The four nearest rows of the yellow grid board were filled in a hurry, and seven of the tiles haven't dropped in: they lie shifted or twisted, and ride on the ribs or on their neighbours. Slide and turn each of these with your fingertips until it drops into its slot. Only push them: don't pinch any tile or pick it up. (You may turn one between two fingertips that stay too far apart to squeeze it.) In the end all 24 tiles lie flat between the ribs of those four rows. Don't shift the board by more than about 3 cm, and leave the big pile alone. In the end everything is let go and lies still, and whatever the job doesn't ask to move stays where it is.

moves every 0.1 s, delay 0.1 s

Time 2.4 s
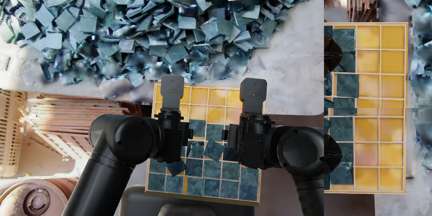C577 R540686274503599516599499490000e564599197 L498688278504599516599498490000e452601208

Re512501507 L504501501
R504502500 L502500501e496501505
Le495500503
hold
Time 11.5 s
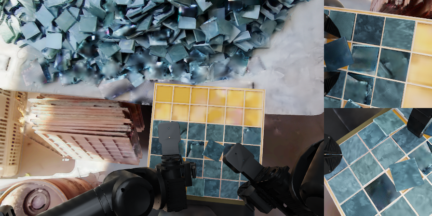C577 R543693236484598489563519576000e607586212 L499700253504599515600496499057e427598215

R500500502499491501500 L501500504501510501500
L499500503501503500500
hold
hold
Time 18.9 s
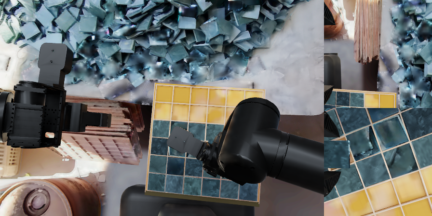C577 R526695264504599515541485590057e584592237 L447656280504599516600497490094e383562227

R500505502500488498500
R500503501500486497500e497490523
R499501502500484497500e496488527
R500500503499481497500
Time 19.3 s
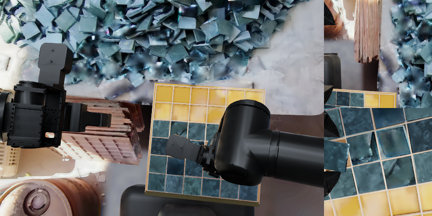C577 R526697264504599515523485596057e582589244 L447656280504599516600497490094e383562227

R501499505500480497500
R501498506500480497500
R501499505500481497500
R500499503500481497500
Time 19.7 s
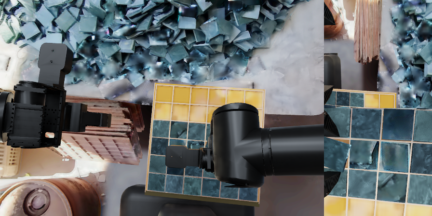C577 R527697265504599515496485599058e581584253 L447656280504599516600497490094e383562227

R499500498500495499500
R499500494501510501500
R500501489500517503500
R500503486499516503500
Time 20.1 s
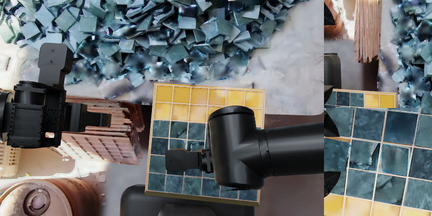C577 R527697264505599516501484599058e580584253 L447656280504599516600497490094e383562227

R499502491500510502500
R497493492500504501500
R499485494
R496489496
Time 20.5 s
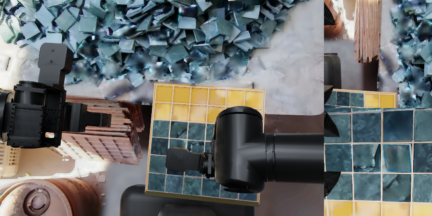C577 R527694261505599516510484598058e583587248 L447656280504599516600497490094e383562227

R497496498
R499500497
R499500498
R499500498e499498504
R498500498
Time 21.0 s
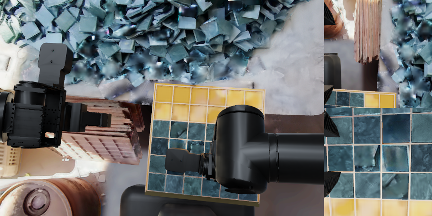C577 R526693261504599515510484598058e583586248 L447656280504599516600497490094e383562227

R500500502
hold
hold
hold
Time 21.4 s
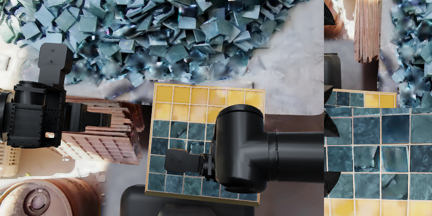C577 R526693261504599516510484598058e583586248 L447656280504599516600497490094e383562227

hold
hold
hold
R514487504500500500536
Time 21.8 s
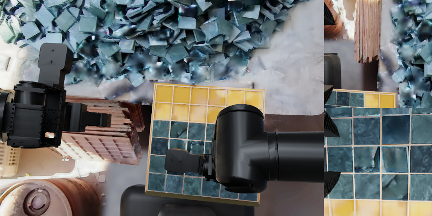C577 R527693261504599516510484598058e586585249 L447656280504599516600497490094e383562227

R529474508500500500536
R537467514500500500529
R533466513500500501512
R533467512
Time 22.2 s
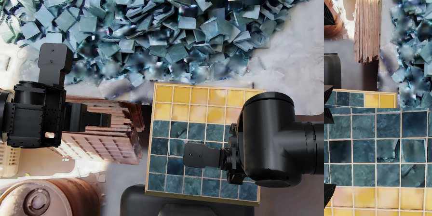C577 R542680265505599515510485598095e599575251 L447656280504599516600497490094e383562227

R534467511e534465509
R535467511e533461508
R536467514
R535468510
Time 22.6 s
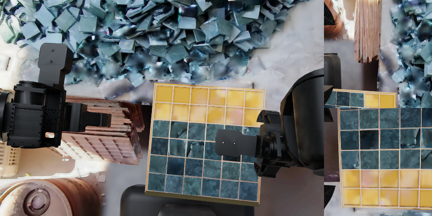C577 R556668269504599515510485598095e612561252 L447656280504599516600497490094e383562227

R534467511
R529472509
R523477508
R512488503
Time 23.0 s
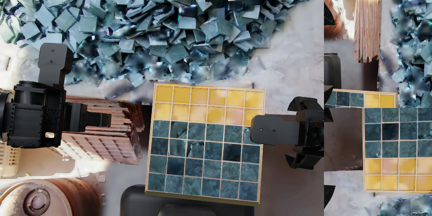C577 R566658272504599515510485598095e621551250 L447656280504599516600497490094e383562227

R504496502
hold
hold
hold
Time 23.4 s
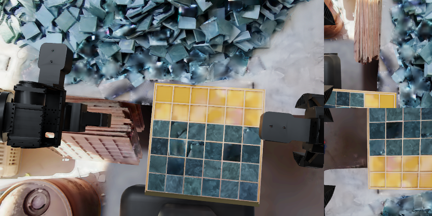C577 R567657273504599515510484598095e622549249 L447656280504599516600497490094e383562227

hold
hold
hold
hold
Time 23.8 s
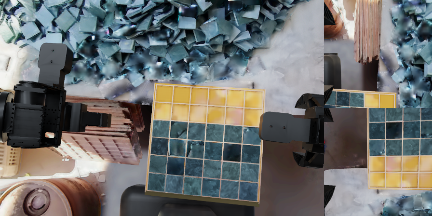C577 R567657273504599515510485598095e622548249 L447656280504599516599497490094e383562227

hold
hold
hold
hold
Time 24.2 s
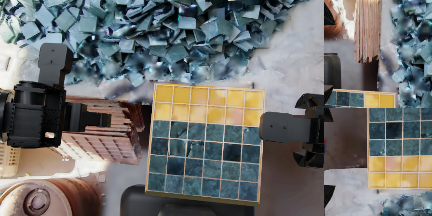C577 R567657273504599515510485598095e622548249 L447656280504599516599497490094e383562227

hold
hold
hold
hold
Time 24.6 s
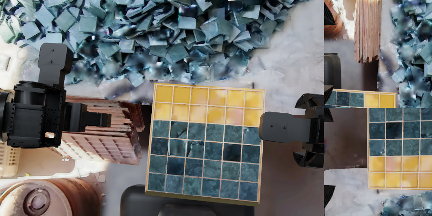C577 R567657273504599515510485598095e622548249 L447656280504599516599497490094e383562227

done
